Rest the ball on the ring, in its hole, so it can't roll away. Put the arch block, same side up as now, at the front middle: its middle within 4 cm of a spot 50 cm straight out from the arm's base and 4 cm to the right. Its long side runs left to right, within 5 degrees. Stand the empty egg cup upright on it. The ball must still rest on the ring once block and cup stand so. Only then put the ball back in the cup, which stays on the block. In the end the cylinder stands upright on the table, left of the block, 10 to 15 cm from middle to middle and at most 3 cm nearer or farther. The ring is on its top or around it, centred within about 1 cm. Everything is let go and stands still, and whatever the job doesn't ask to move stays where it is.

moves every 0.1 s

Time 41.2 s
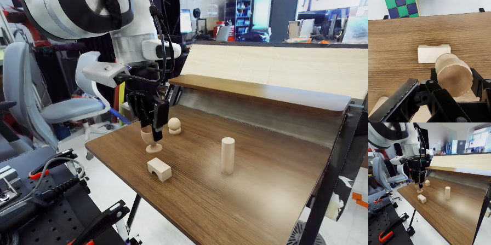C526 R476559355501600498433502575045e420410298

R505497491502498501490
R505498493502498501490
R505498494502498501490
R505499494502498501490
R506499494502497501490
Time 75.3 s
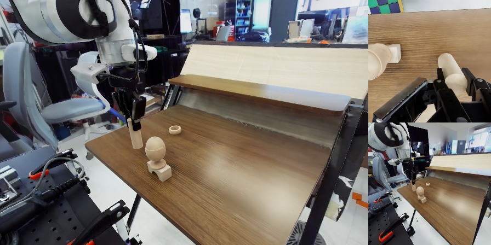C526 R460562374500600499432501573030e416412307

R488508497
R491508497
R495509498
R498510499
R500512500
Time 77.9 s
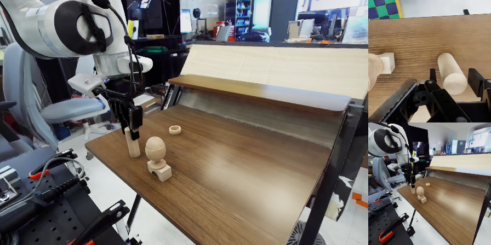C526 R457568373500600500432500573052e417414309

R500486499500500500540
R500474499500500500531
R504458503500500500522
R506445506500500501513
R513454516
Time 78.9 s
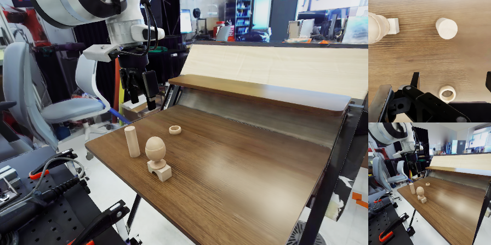C526 R468553384503600500433502575088e416413308

R528529534499498504500
R530531534499497504500
R531531534499497503500
R522523525499497502500
R520521523499497502500
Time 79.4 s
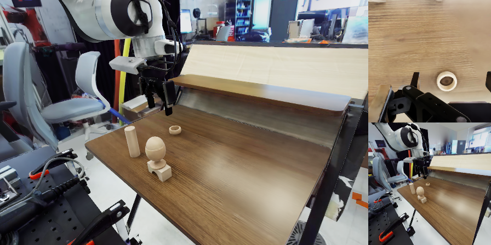C526 R478562395502600501434500575088e425425316

R518518521498497502500
R517516520498497502500
R516515518499497502500
R514514515499497501500
R512512512499497501500
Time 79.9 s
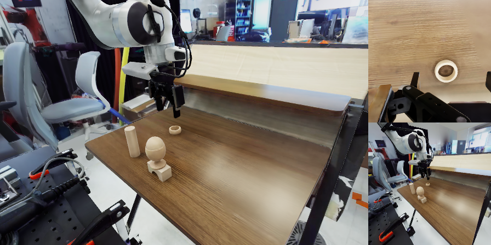C526 R483567402501600501434500575088e429432321

R509510509499497502500
R507508508498497502500
R507508507498497502500
R506507507499497502500
R506508507499497501500
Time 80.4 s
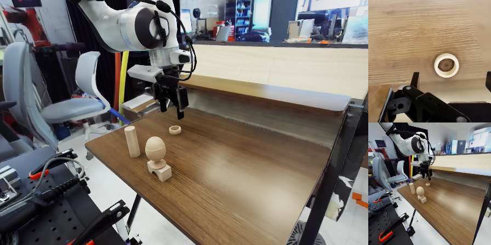C526 R486570404501600501434500575088e430436323

R504506504499497501500
R503504502499497502500
R502502501499497502500
R501501500499497502500
R500501500499497502500
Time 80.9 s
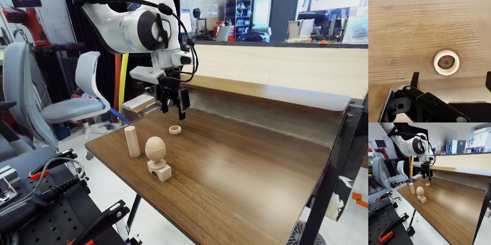C526 R486571405501600501434500575088e431438324

R500501499499497502500
R500501500499497502500
hold
hold
hold
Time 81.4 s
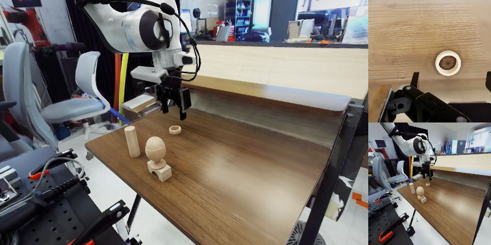C526 R487571405501600499431501573088e431439324

hold
hold
hold
R499509500
R499516499
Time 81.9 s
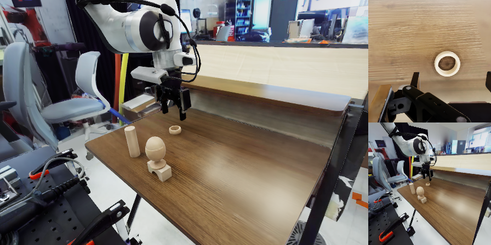C526 R486572405500600499431500573088e431440324

R500519499
R501520500
R503518502
R505515503
R505512503
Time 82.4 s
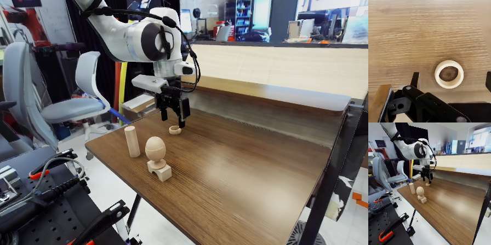C526 R485578404498600498432500573088e433443325

R505511503502500498500
R505510503502500498500
R505509503502500498500
R505509503502500497500
R505508503502500497500
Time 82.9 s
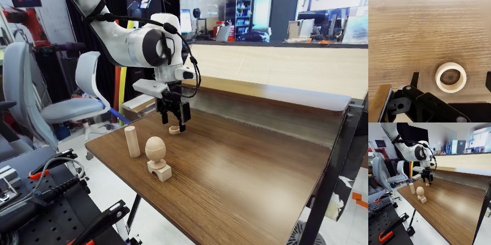C526 R485581404498600499432499573088e433445326

R505506503
R505504503
R504502503
R504501502
R504501502
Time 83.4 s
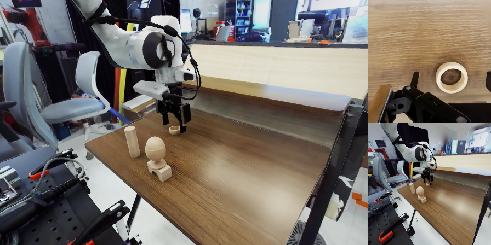C526 R486582405498600500432499573088e433446326

R503501501
hold
hold
hold
hold
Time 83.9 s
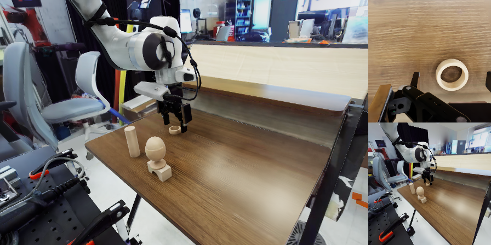C526 R487583406500600500432500573088e433447327

R500500498
R500500498
R499499498
hold
hold
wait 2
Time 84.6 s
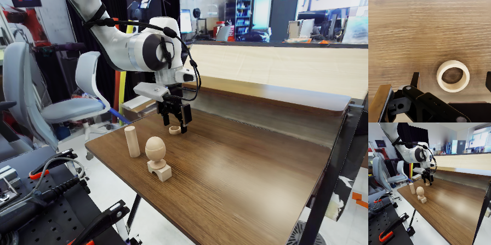C526 R487583405500600500431500573088e433447327

hold
R500498500
R500498500
hold
hold
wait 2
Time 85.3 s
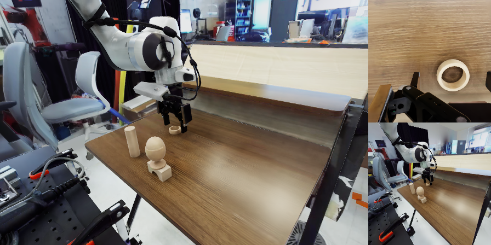C526 R487583405500600500432500573088e433446327

hold
hold
hold
R499500499499500501460
R499500499499500501460
R499500499499500501460
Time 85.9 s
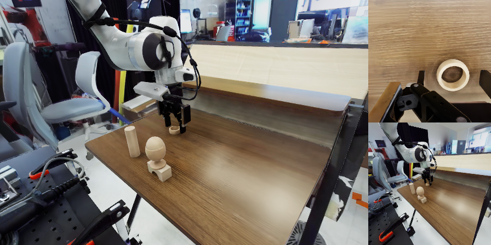C526 R487583405500600500432500573070e433446327

R499500499499500501460
R499500499500500501460
R500500500500500500460
R500499500500500500460
R500500500500500500460
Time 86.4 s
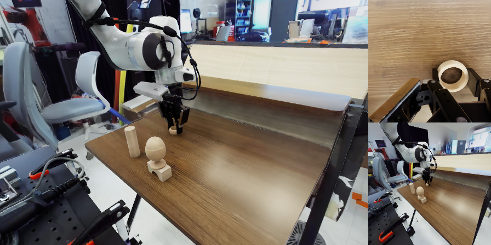C526 R487583405500600500432500573042e433446327

R500500500500500500460
R500500500500500500460
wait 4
R499489500
R498479499
R489465489
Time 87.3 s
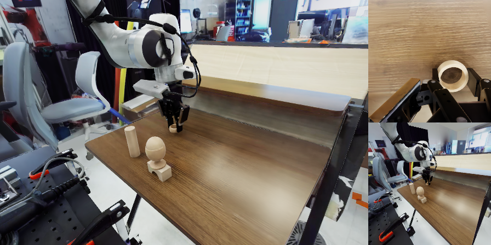C526 R487580405500600500432500573042e432444326

R480455478
R469450465
R461447456
R456448451
R454449449
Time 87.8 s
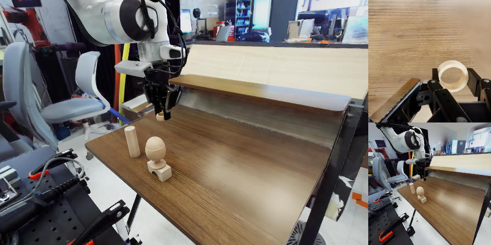C526 R477563394500600498431502572042e425426317

R452453448
R452456448
R456469454503502500490
R464481462504502500490
R472491471504502500490
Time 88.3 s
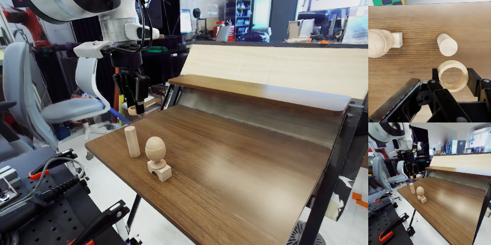C526 R462551377500600496431503572042e413410304

R483496484504501500490
R491504493504501500490
R496508500504501500490
R498511503504501500490
R500511505504501500490
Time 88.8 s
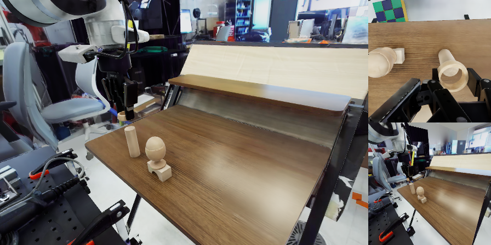C526 R457552372500600496431502572042e410407302

R502512506504501500490
R504513508504501500490
R505514509504502500490
R506514509504502500490
R507514509503501499490
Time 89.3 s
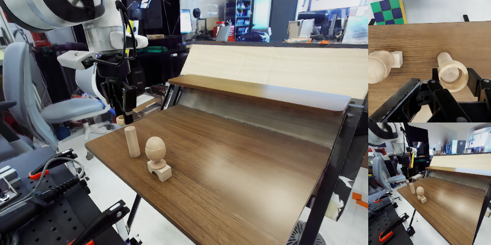C526 R456555371499600497431502572042e411408302

R507511509503501499490
R507509509503501499490
R508507509503501499490
R508506509503501499490
R508505509503501499490
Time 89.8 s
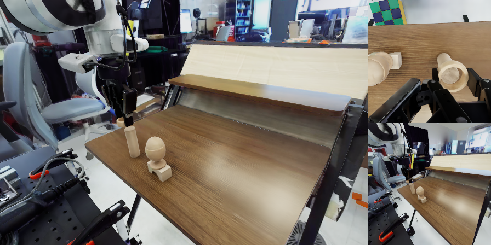C526 R456556371499600498431501573042e412408303

R508505509503501499490
R507505507
R505504506
R503502505
R501501504
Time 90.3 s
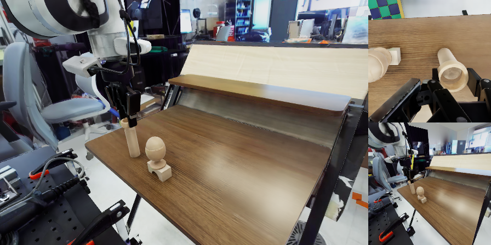C526 R458558373500600500432500573042e413409304

R500499503
R499499501
R498499500
R498499499
R498499499
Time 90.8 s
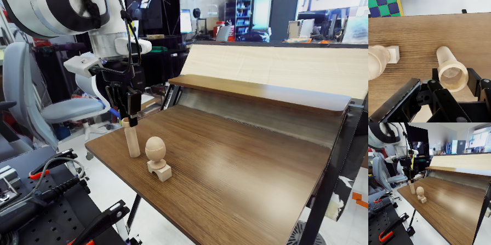C526 R458558374500600500432500573042e413410304

hold
hold
R499499498
R499499498
R499499498
R499499498
R499499498
hold
R499499498
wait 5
R500500499
R500501499
R500503499
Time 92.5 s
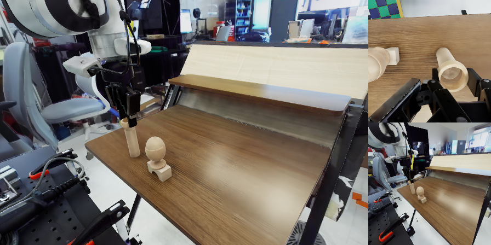C526 R458558373500600500432500573042e413410304

R500504499
R500505500
R500506501
R500505501
R501505502
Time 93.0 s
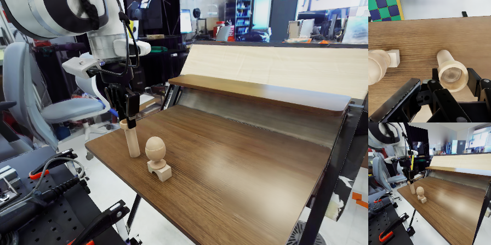C526 R457558372499600499432500573042e413410304

R501504503
R502504503
R502504503
R502504503
R502504503
R501504502
R501504502
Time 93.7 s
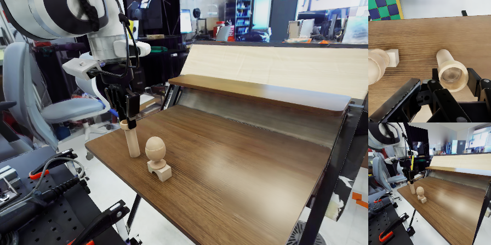C526 R457559373500600500432500573042e413410305

R501503501
R501501501
hold
R502499501
R502499501
R502499501
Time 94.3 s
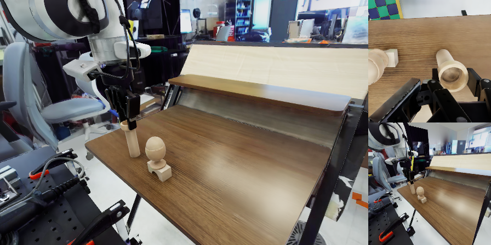C526 R457560373500600500432500573042e414410305

hold
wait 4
R500501499
R500502499
R500503499
R500503500
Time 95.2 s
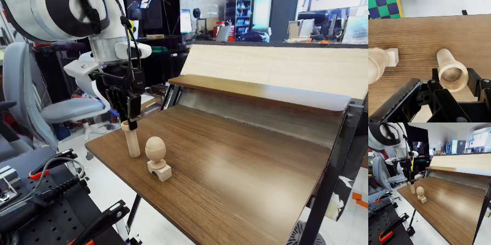C526 R458560373500600500432500573042e414411305

R500504500
R500503500
R500503501
R500504501
R500505501
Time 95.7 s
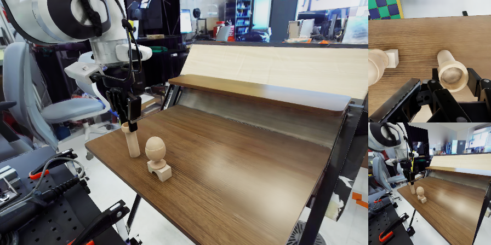C526 R458561373499600499431500573042e415411306

R500507501
R500509502
R500510502
R500509503
R500509503
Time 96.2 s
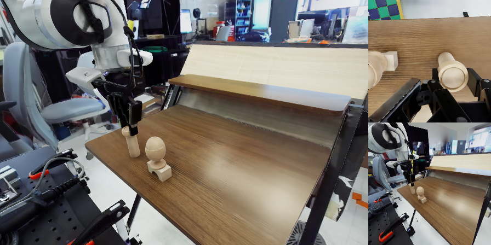C526 R457564372499600499431500572042e416413307

R500509503
R500509503
R500509503
R500510503
R500509503
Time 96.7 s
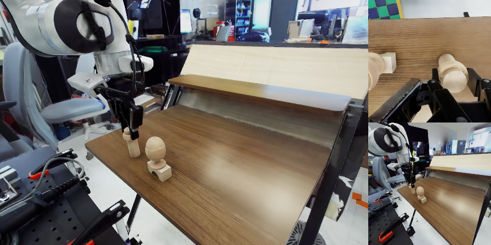C526 R457567372499600499430500572042e418415309

R500509503
R500509503
R500509503
R500509503
R500509503
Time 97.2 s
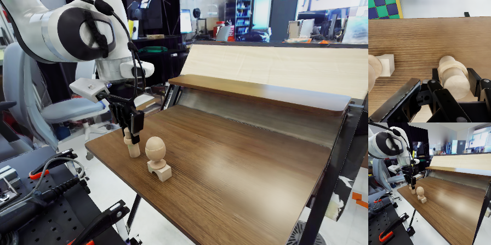C526 R457571372499600499430500572042e419416311

R500509503
R500509503
R500509503
R500509503
R500509503
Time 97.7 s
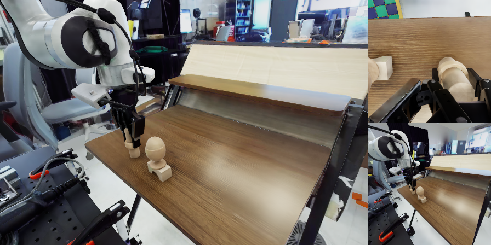C526 R458574372499600499430500572042e421418312

R500509503
R500509503
R500507503
R500506503
R500503503
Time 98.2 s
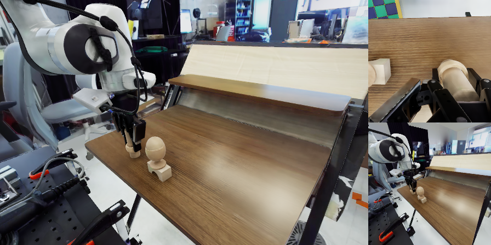C526 R458577372499600499430500572042e422420314

R500501503
R499500503
R499499503
R499499503
R499500502
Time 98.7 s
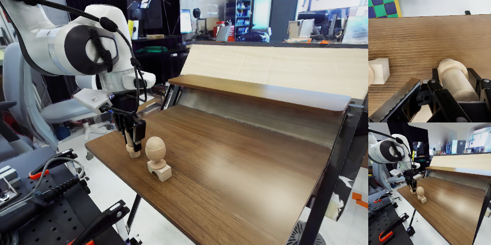C526 R458577373499600499431500572042e422421314

hold
hold
hold
hold
hold
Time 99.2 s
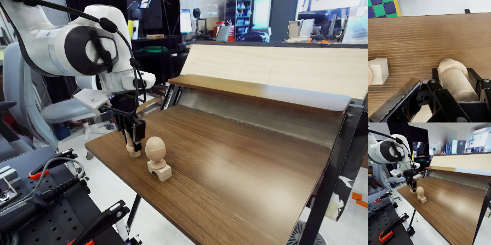C526 R458577373500600500432500573042e422421314

R499499499500500500540
R499499499500500500540
R499499499500500500540
R499499499500500500538
R500487499500500500529
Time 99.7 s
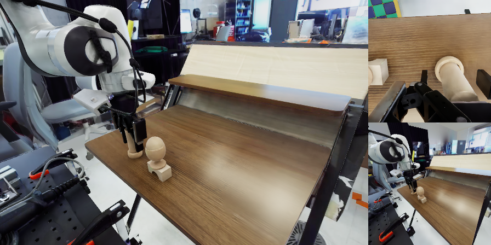C526 R457577373500600500432500573072e421420314

R500474499500500500520
R500452499500500500512
R498433498
R496421495
R494416492
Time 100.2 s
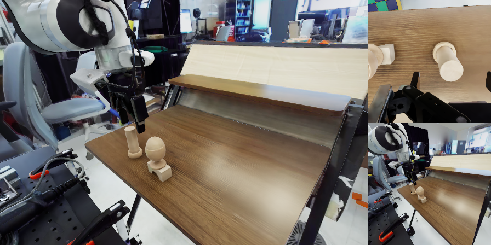C526 R459562376502600501433501574088e416413308

R493428490
R492441489499498502500
R491464489499498503500
R491481491499498503500
R492492492499498504500
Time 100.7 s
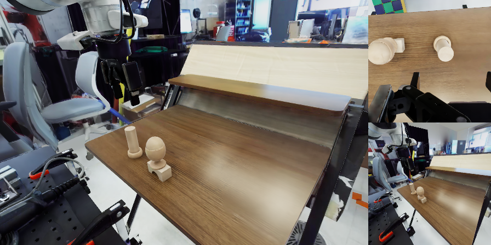C526 R459545375503600500433502574088e407405299

R493496494499498504500
R494496495499498504500
R495496496500498504500
R496495497500498503500
R498495498
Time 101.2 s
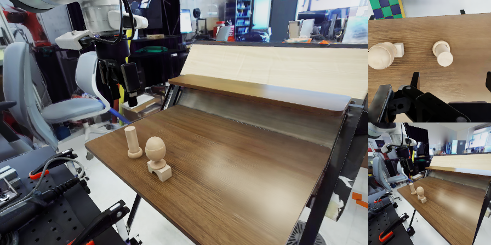C526 R458545373500600500432500574088e406404298

R499496499
R499498500
hold
hold
hold
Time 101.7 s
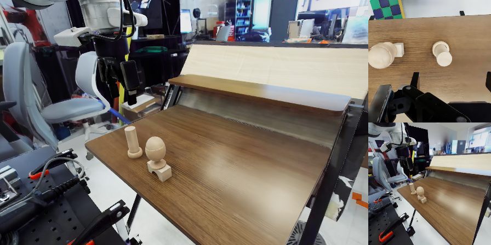C526 R457544373500600500432500573088e406404298

hold
hold
hold
hold
hold
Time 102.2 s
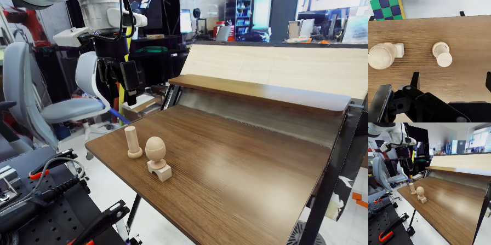C526 R457544373500600500432500573088e406404298

hold
hold
hold
hold
hold
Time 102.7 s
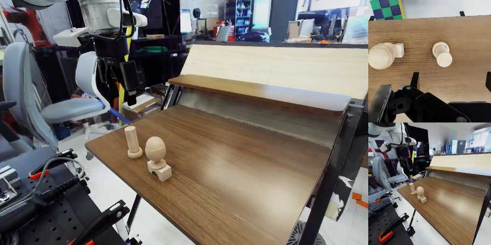C526 R457544373500600500432500573088e406404298

done
